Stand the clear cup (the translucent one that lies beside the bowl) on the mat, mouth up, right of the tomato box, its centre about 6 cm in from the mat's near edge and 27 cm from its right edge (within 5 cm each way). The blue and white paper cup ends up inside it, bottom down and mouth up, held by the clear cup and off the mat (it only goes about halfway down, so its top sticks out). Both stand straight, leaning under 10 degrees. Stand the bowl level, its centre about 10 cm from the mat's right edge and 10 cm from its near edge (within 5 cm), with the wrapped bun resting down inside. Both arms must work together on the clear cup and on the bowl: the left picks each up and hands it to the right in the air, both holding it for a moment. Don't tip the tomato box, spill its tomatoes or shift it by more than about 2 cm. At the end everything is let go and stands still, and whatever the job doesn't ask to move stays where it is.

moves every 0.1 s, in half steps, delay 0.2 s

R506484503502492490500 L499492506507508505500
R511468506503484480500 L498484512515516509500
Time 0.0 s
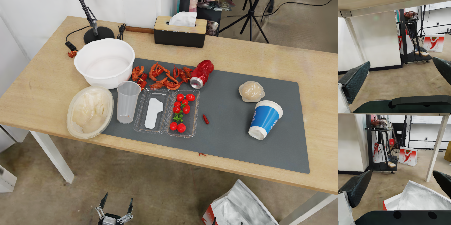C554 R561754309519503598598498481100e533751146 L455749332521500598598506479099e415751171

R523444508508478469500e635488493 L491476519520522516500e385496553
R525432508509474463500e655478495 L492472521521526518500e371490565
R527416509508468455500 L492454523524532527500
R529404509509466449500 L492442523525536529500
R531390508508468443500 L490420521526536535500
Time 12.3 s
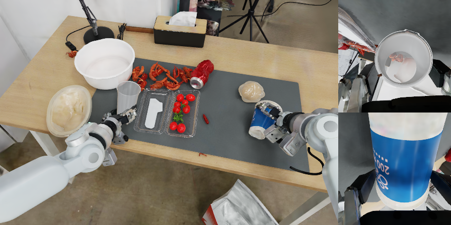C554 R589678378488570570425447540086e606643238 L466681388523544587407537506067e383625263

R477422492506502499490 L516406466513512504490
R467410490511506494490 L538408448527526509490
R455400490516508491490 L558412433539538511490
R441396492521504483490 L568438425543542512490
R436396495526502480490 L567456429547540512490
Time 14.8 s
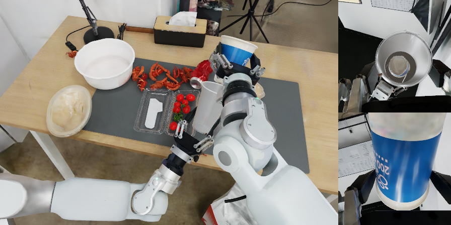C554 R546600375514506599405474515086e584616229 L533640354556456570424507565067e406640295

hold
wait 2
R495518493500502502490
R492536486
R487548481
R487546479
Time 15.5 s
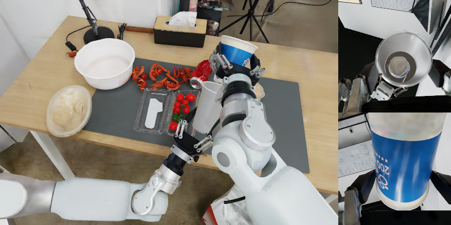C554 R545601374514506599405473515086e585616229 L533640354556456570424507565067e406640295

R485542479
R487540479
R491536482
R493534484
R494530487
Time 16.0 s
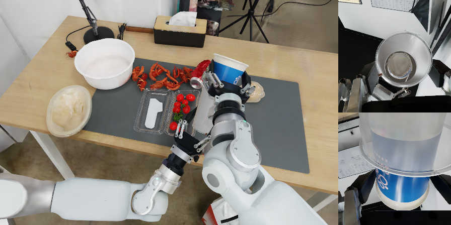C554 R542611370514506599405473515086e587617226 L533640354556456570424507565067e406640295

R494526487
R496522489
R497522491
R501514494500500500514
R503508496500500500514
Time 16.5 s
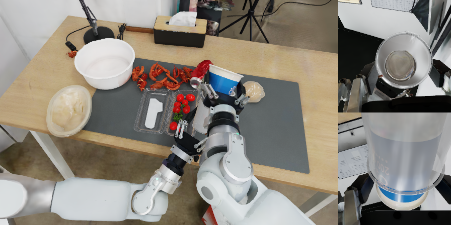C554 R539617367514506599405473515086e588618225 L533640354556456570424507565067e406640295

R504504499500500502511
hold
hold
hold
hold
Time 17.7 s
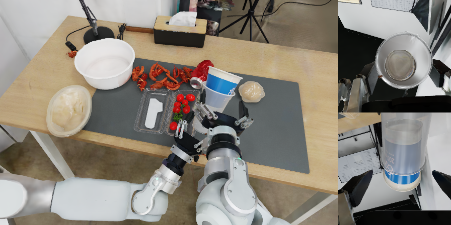C554 R537620351513515598405473517098e591618216 L533640354556456570424507565067e406640295

R492502486475498504500
R495504493479498502500
R496504497482498501500
R500502500489500502500
R502498502
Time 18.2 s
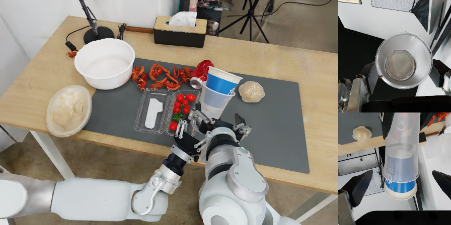C554 R534624345509540591405476520098e588616215 L533640354556456570424507565067e406640295

hold
hold
hold
R502506523496500499500
R501510543492498501500
R503516551494498501500
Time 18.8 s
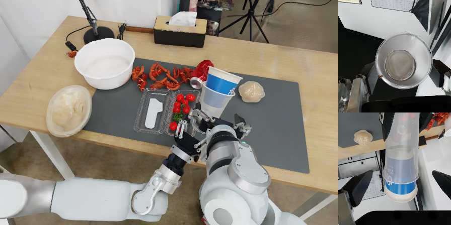C554 R534624346509543590405476521098e587615217 L533640354556456570424507565067e406640295

R508516548
R505518541
R504518537
R505516531
R505514527
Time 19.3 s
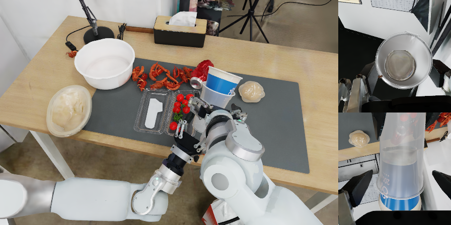C554 R534628357508545589405477520098e585615224 L533640354556456570424507565066e406640295

R503508515500500500464
R501502506500500500464
R500498502500500500474
R500500500500500500484
R500500500500500500484
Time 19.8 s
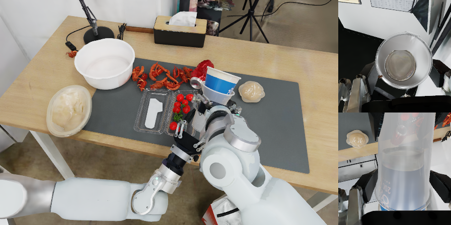C554 R535630361508545589405477520079e584615227 L533640355556456571424507564066e406640295

R500500500500500500484
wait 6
L500500498500502500533
L500500498500502500533
L498502500500500500527
L495502505500498500509
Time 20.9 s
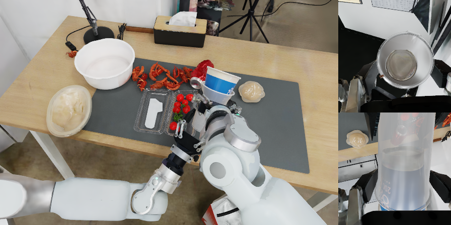C554 R535630361508546589405477520079e584615227 L533640354557456570424507565080e406640295

L497502506
L497502504
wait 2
L485512483
L470524464
L455536443498500502500e449538499
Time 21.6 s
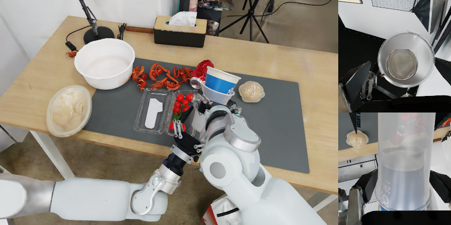C554 R535630361508546589405477520079e584615227 L533640354556456570424507565098e405641295

L447540434e437552501
L424528472488492520500
L407512512481484541500
R512508500509502494490 L396464537480478545500e383486394
R525516498521502485490 L407450545478476547500e421482405
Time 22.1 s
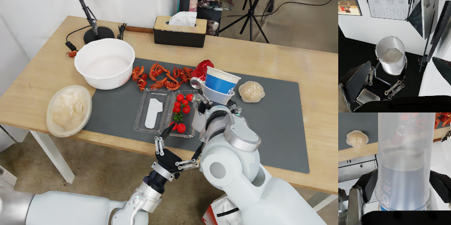C554 R535630361508546589405477520079e584616226 L517650347556468576420502560098e390646289

R536534492528500479490 L402432536476474543500
R538542490533500475490 L391432530473472540500
R539554489533500475490 L384432510468470533500
R537558488533500475490 L378438499463466526500
R535570488526500478490 L381450485461464515500
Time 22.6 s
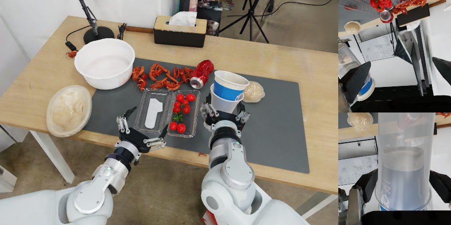C554 R543633361515520597402487518079e591619222 L489643356540515590412480543098e373638267

R528582491522498481490 L381462481458462507500e524432431
R519580493512500488490 L386484480456460496500e529434426
R513582496503500494490 L386490480459456489500
R504562499 L389510485461456481500
R504556499 L395520486464456475500e516468444
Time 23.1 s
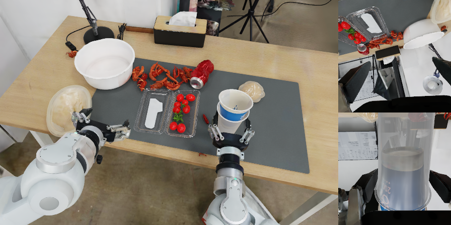C554 R550648359516495599401499516079e596624222 L460639350509555583403485520098e377625251

R500532500 L396530492467458466500e500484445
R500514500 L395530496472458461500
Re511512506 L400536501478464453500
Re513514506 L410536502482470450500e453540469
R502504500 L418532504484476451500e454540461
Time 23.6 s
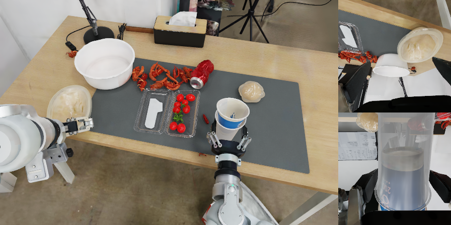C554 R550656359515495599401500515079e597625226 L434648347502578563402515484098e376623241

L422524507488478451500
L432520506492482454460
L438518505493486456460e457556480
L446512505495490460461e467544478
L446508505494490464480
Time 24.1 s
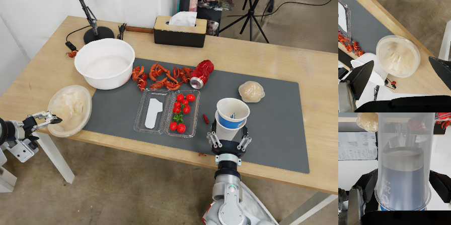C554 R550656359515495599401500515079e598627226 L416656348525580555422550462080e362637236

Re511514504 L455506504495492469492
Re511514504 L459504503497492471500
L465502502496494475500e486524487
L467502500496496479500e495508485
L475498502500498490500
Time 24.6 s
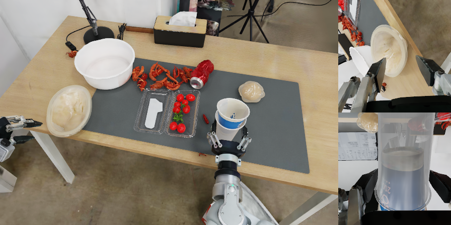C554 R550656359515495599401500515079e599628227 L405659348544572553443568454051e355649234

L489498502
hold
hold
hold
hold
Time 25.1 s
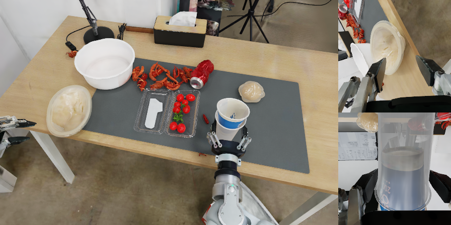C554 R550656359515495599401500515079e599628227 L401659349548570553448572453051e354650232

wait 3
R500506500
R500512500498500502490
R500516500
R502510500
R500510500
R502514500
R500518500e508514514
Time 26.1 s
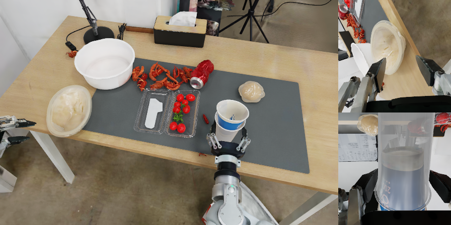C554 R550658359515496599401499515079e600629228 L401659349548570553448572453051e354650232

R500518500e510516514
R500520500
R500500500500500500490
hold
hold
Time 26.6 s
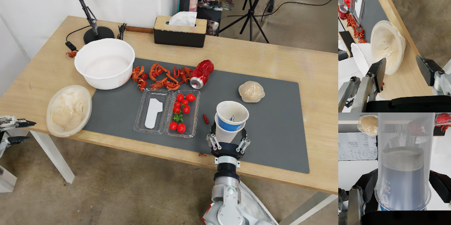C554 R550659359515494599401499515079e601631229 L401659349548570553448572453051e354650232

hold
hold
R500502500500500500520
R500502500500500500520
R500500500500500500517
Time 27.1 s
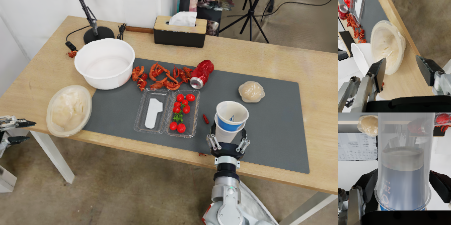C554 R550659359515495599401499515080e601631229 L401659349548570553448572453051e354650232

R498500500502500500505
hold
hold
hold
R496502475
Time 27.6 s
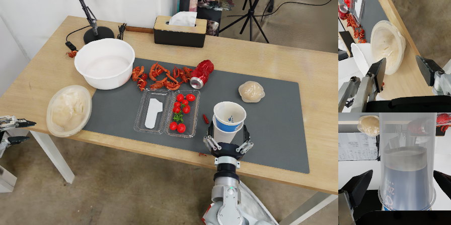C554 R550660359516494599401499515098e601631229 L401659349548570553448572453051e354650232

R493502450
R485500422
R484502408
R522508408485496503500e561554397
R564510416471494505500e589604353
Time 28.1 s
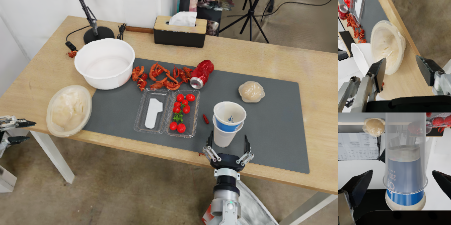C554 R549660348516494599401499516098e604633222 L401659349548570553448572453051e354650232

R603502459470494509500
R618510498470492509500
R630514545472496511500
R621510574476498510500
R603510597476498508500
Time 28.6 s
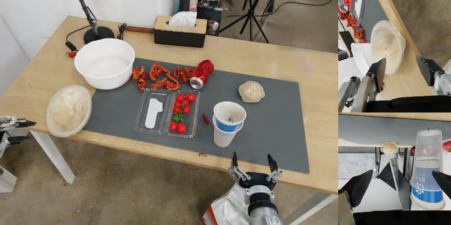C554 R568666337508522597400500509098e618653198 L401659349548570553448572453051e354650232

R586510611477500506500
R567506613479502504500
R552504611481502503500
R531498603483502503500
R519494599486502502500
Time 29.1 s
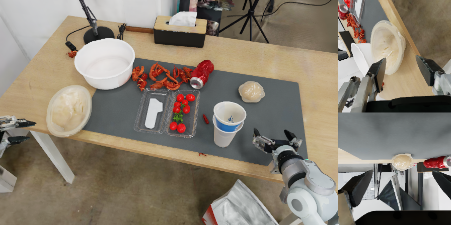C554 R586671362503544590400496505098e613643210 L401659349548570553448572453051e354650232

R500490589488502500500e435446590
R490490579490504498500e431450583
R484490566490504496500
R484494556492504497500
R484490546494504497500
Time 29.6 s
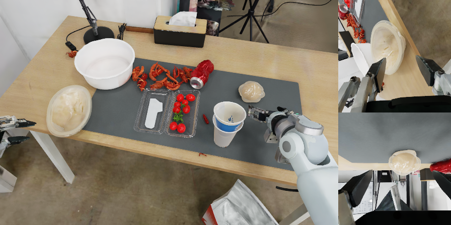C554 R585671384503555583400496506098e599630232 L401659349548570553448572453051e354650232

R481490539496504499500e448478544
R492490525e463482524
R505494509
R510492502
R504492501
